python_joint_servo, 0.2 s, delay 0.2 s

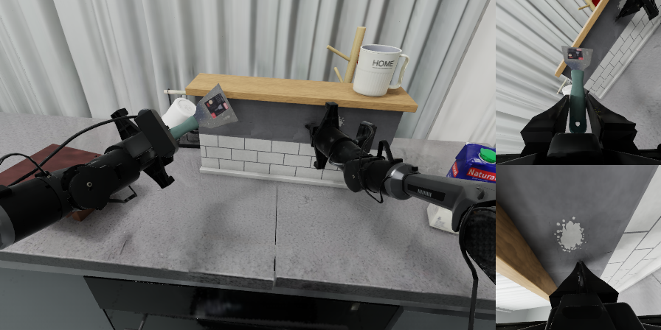R joints 18 106 -73 -1 -23 95, 529 -97 189, 92 38 -5, -6 0 -100, 0. L joints -20 62 -43 -27 -6 74, 355 206 228, 96 -20 -19, -27 -56 -79, 27. Camera -103 -1 503, 81 8 -58, 11 -99 2
right.servo_j([0.307, 1.846, -1.278, -0.024, -0.406, 1.666])
right.gripper.move(0.000)
left.servo_j([-0.343, 1.079, -0.749, -0.463, -0.097, 1.299])
left.gripper.move(0.027)

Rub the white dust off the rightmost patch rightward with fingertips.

right.servo_j([0.250, 1.831, -1.264, -0.097, -0.435, 1.720])
left.servo_j([-0.138, 1.033, -0.746, -0.594, 0.102, 1.245])
left.gripper.move(0.016)
